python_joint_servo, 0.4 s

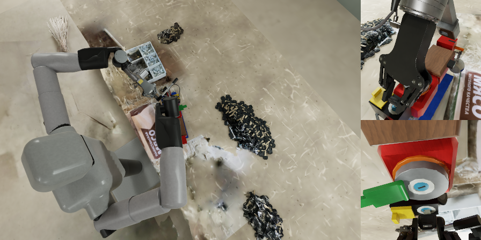R joints 114 12 -110 -76 -71 -52 -9, 495 114 150, 24 47 -85, -89 46 0, 26. L joints -109 74 114 -102 -68 16 -51, 435 157 145, 21 -79 -58, -96 -26 0, 0. Camera 336 -203 1046, 15 20 -97, 83 -56 1
right.servo_j([1.988, 0.213, -1.920, -1.319, -1.239, -0.903, -0.150])
right.gripper.move(0.026)
left.servo_j([-1.900, 1.285, 1.990, -1.788, -1.190, 0.286, -0.885])
left.gripper.move(0.000)

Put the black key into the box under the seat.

right.servo_j([2.067, 0.195, -1.955, -1.296, -1.198, -0.915, -0.197])
right.gripper.move(0.000)
left.servo_j([-1.897, 1.280, 1.991, -1.792, -1.191, 0.282, -0.880])
